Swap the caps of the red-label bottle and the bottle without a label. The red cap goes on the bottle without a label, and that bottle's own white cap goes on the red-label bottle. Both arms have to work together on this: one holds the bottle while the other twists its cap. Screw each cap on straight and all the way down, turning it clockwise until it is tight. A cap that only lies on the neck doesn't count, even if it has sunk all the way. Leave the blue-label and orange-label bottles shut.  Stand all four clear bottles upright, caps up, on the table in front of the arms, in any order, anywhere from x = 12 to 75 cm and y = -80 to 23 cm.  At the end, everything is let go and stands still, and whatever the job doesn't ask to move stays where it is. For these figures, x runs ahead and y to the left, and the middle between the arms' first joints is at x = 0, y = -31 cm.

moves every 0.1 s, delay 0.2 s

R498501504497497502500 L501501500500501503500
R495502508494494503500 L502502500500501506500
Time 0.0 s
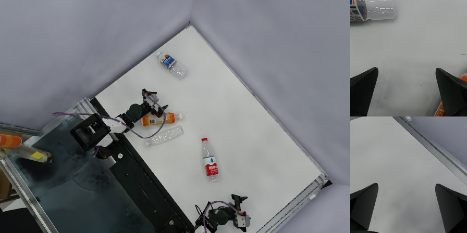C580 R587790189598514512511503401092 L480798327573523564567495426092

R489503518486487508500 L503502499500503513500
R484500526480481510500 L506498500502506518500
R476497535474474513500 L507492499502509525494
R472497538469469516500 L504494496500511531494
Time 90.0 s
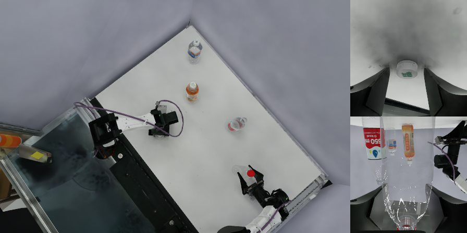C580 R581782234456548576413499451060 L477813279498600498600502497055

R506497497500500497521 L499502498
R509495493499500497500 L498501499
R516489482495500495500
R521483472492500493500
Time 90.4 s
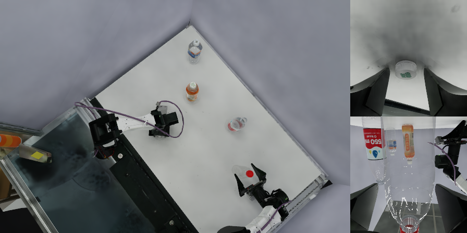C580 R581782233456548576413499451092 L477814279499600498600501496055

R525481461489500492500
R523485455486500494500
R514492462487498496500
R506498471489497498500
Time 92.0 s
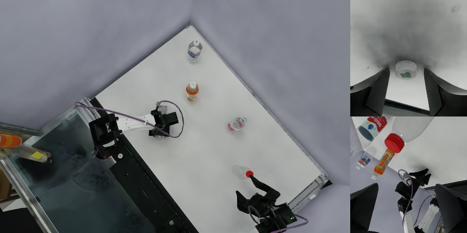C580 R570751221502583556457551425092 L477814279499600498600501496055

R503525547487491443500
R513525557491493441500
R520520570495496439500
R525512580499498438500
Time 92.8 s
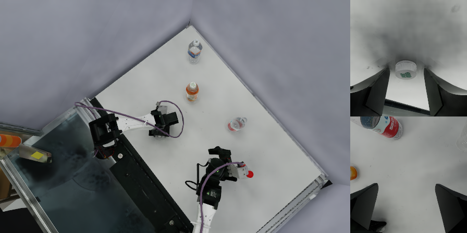C580 R551767253560563549531538413092 L477814279499600498600501496055

R527524573499517449500
R528526563499522453500
R529527545500525461500
R528529527500527467500
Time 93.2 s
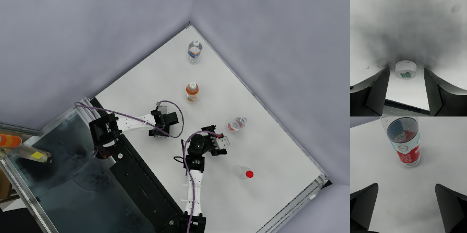C580 R553783279583533546544513411092 L477814279499600498600501496055

R523523508501524477500
R518516498502521484500
R511504493503515490500
R507494495505511494500
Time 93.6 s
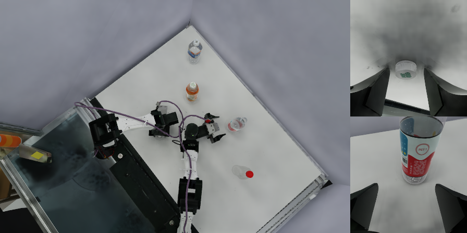C580 R560797290595508531531495405092 L477814279499600498600501496055

R504494495504508497500
R503500496503506498500
R502504497502505499500
R502504498502504499500
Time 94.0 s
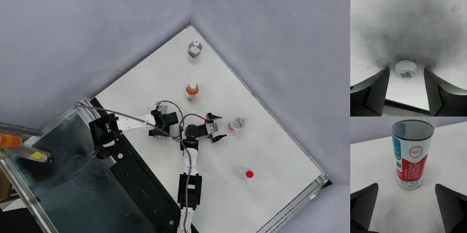C580 R561796289597502524524496403092 L477814279499600498600501496055

R502506499501503499500
R501508499
R500508499
R500503500
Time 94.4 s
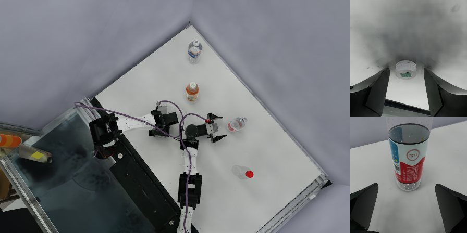C580 R562796289598500521521498402092 L477814279499600498600501496055

hold
R500497501
R500498501
R500498501
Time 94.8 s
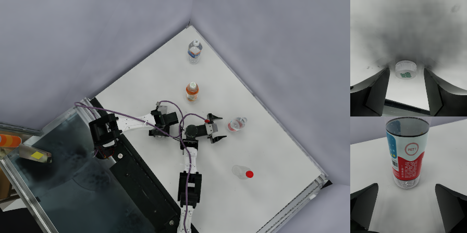C580 R562798288598500520520497402092 L477814279499600498600501496055

R500498501
R500498501
R500498501
R500498501
R500498501
R500498501
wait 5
R504499501
R508498501
R517499503
R523500505
R535502505
R543508504
R542515504497501501500
R537522505495500501500
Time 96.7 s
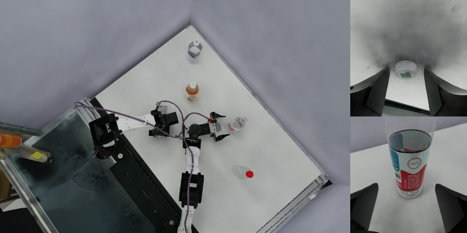C580 R567794290598499520520500402092 L477814279499600498600501496055

R526525505494499501500
R517524504495498501500
R510521503496498501500
R506517502497499501500
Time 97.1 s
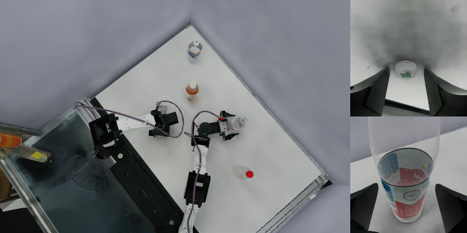C580 R578794291598499518518500402092 L477814279499600498600501496055

R505516501497499501500
R505516499497500501500
R505517498497500501500
R505517498497500501500
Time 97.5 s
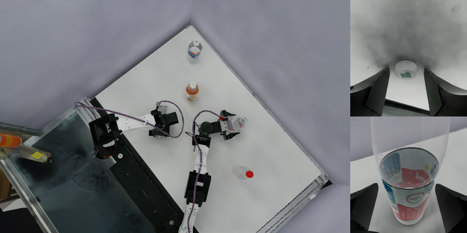C580 R579795292598499520520499402092 L477814279499600498600501496055

R505515498
R504511499
R502504499
hold
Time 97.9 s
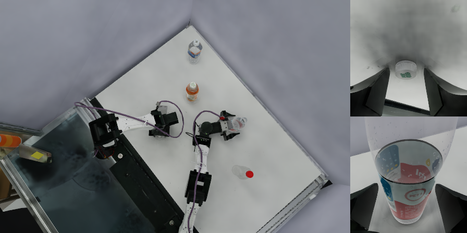C580 R580799292598500520520497402092 L477814279499600498600501496055

R499496501
R499496501
R499496501
R499496501
R499496501
R499496501
R499496501
R499497500
R499497500
R499497500
R499498500
R499498500
R499498500
R500498500
R500498500
R500498500501500500460 L499500501500501500460
R500498500501500500460 L499500501500501500460
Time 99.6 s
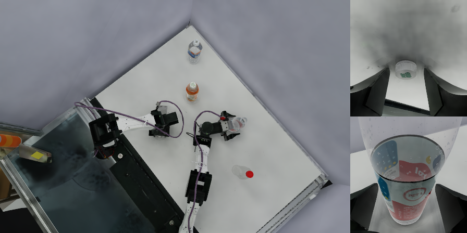C580 R580800291598501520520496402092 L477814279499600498600501496055

R500498500501500500460 L499500501500501501460
R500498500500500500460 L498500500500500501472
R500498500500500500460 L498500500500500501472
R500498500500500500460 L498500500500500501472
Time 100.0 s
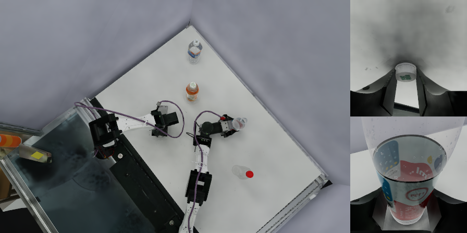C580 R580800292598501520520496402056 L478814279500600499600500495029

R500498500500500500460 L498500500
R500493500 L498495500
R500487500 L498490500
R498477499499497499490 L501475499500499499490
R495467499497493498490 L504460497500498497490
R489460495492485494490 L516440493499494489490
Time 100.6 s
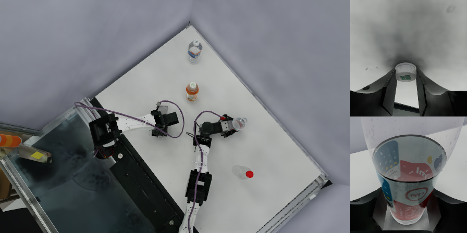C580 R580799292598501520520496402055 L477814279499600499600501495029

R484458493488477491490 L527425488498491481490
R477462488484469485490 L534416481495486473490
R472466487482463481490 L537413474492483469490
R466469484481459477490 L539412469488481467490
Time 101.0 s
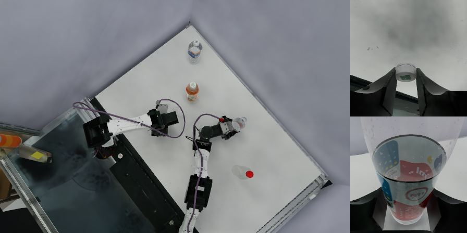C580 R577791289595500532532489406055 L480800278507600501600493497029

R464467483481457474490 L541410468486481465490
R461464480483456472490 L544408469484480464490
R459462477484456471490 L546406470482480462490
R452464473485455471490 L548406472482481462490
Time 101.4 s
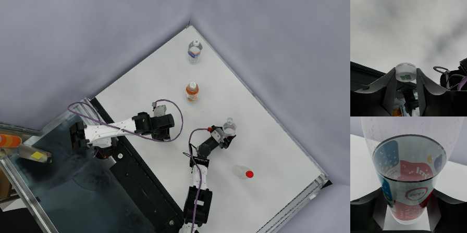C580 R567787281576498565560464429055 L488778271533594498594467512029

R446469471485455471490 L547407474482482461490
R444477469486457472490 L540418480484485466490
R444485468487459474490 L533429486486487471490
R453497473489467479490 L525444494489490477490
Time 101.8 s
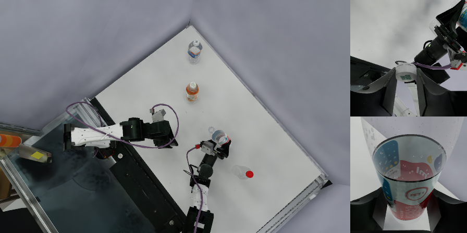C580 R555778270543497590572441464055 L498759262558582494579446531029

R462506478489474483490 L519454498493493482490
R476512488492483489490 L514461499495496485490
R486516493493490493490 L511464499497498486490
R494515496495495496490 L510465498497499486490
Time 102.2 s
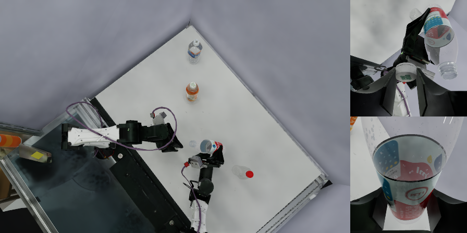C580 R543771262513497599567426489055 L502752260567574494569441542029

R498514496495498497490 L510465498497499487490
R500513496496499498490 L509467498498500488490
R501513495496499499490 L507475498498500491490
R501511496497500499490 L504488498499501495490
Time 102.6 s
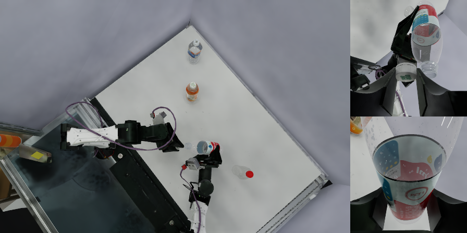C580 R540772262507499600564424495055 L504748260571570494565438544029

R501508497 L502500498
R500504499 L500504498
R500502500 L499506499
L499506499
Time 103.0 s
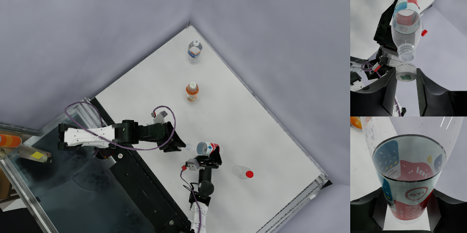C580 R540775261506502600564423497055 L505742260576565494560433545029

L499506500
L499506500
L500506500
L500506501
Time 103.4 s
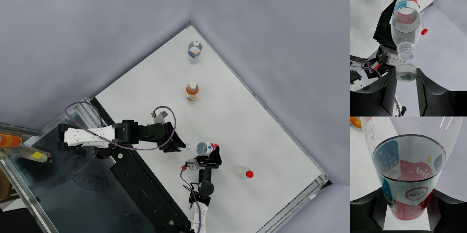C580 R540775261506502600563423498055 L505742260576565493560434545029

L500506501
L500506501
L499506500
L499506500
L500505500
L500503500
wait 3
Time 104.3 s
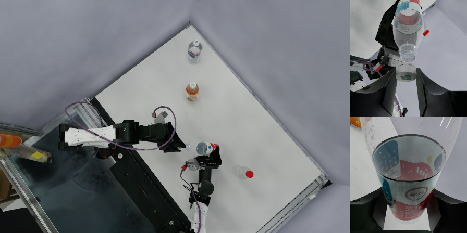C580 R540775261506502600563423498055 L505743259575566493561434544029

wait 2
L499501504
L500503506499500499490
L502504505
L503505507
L505501509499500497490
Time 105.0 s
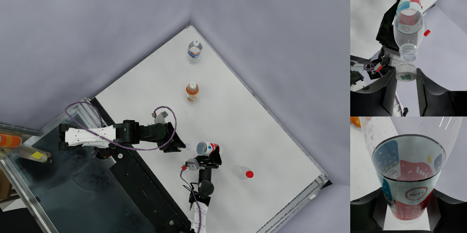C580 R540775261506502600563423498055 L505745259575566493562435544029

L507499508499499496490
L509500505499500497490
L510500502499500497490
L511499501499500497490
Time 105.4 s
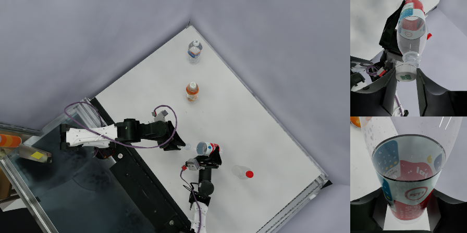C580 R540775261506502600563423498055 L505747261574567492563436544029

L511499502500500497490
L510499502500500497490
L509499501500500497490
L508499501500499497490
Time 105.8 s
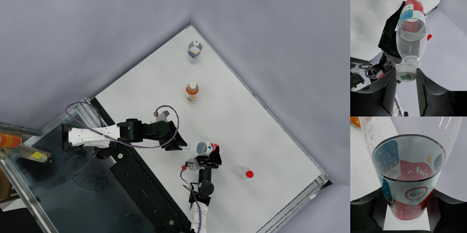C580 R541775261506502600563423498055 L507748261574567492563436544029

L508501501
L508502501508507497490
L508504502517514497490
R500498500 L508504501525520497490
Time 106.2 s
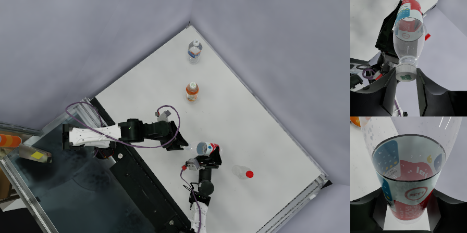C580 R541775261507503600564423498055 L508748261575566492562435544029

R499495501 L507503502529523496490
R499491502 L506500504531524496490
R498490502503499499490 L505500504532525496490
R499491502503499499490 L505501504533525496490
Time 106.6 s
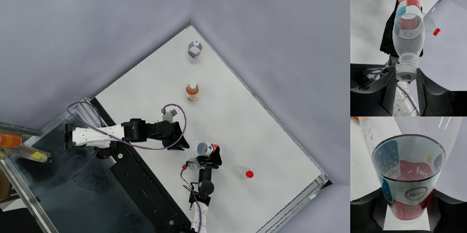C580 R541778260508505600564423499055 L510749260575565490566427519029

R498491502503499499490 L504502504534526497490
R498491502503499499490 L503504504534526497490
R499491502503499499490 L503504504534526497490
R500493501 L502504505535525497490
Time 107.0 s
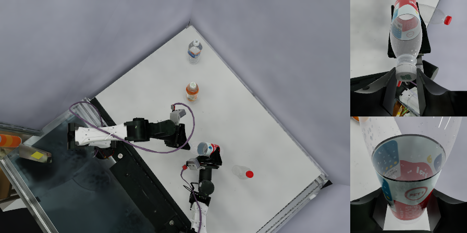C580 R541777260508505600564423499055 L511749260576564490562424481029

R500493501 L503504505535525498490
R500494501 L504505506535525498490
R500494501 L505505507536524498490
R499494501 L504506507536524498490
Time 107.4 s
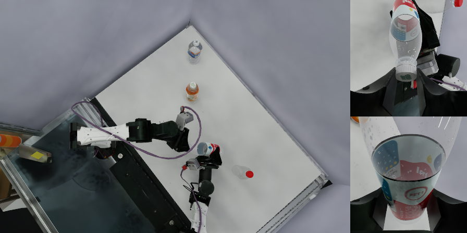C580 R541777260508504600564423498055 L511750260576564489549432446029

R498494502 L504506507536524498490
R498494502 L505507507535524498490
R498494502 L504507506535524498490
R498494502 L504507506535524498490
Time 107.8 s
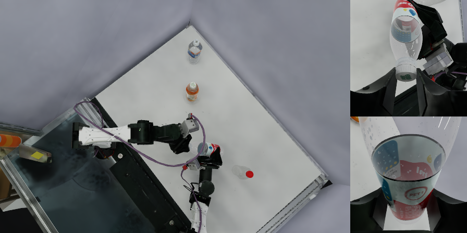C580 R542777260508504600564423498055 L512750260577563490529451418029

R498494502 L504507507535524498490
R499495501 L505507507535524499490
R499495501 L505507507535524499490
R499495501 L505507507535524499490
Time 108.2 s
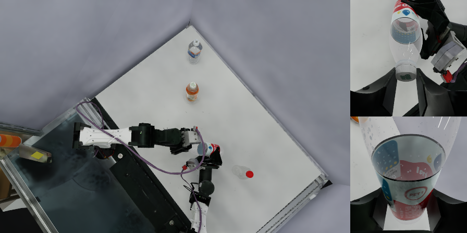C580 R542777260508504600563423498055 L513750260577563490505478403029

R498495501 L505508507535524499490
R498495501 L505508507535524499490
R498495502 L505508506535524499490
R497496502 L505509506535524499490
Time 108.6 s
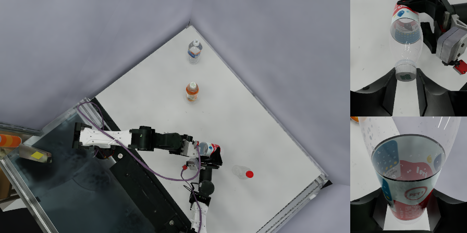C580 R542777260509504600563423498055 L513750260577563490481509402029

R497496502 L504509506535524498490
R496497501 L504509506535524498490
R496496502 L504509506534525498490
R497496502 L504509505534525498490
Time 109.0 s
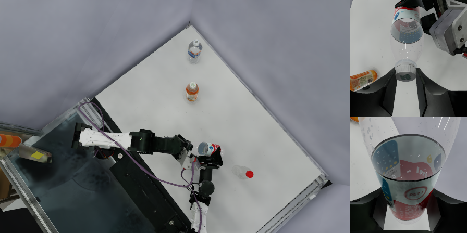C580 R542777260509504599563423497055 L514750261577563491459538417029

R497496501 L504509505534525498490
R497496501 L505509505535524498490
R497496501 L505509505535524498490
R498496501 L505509505535525498490
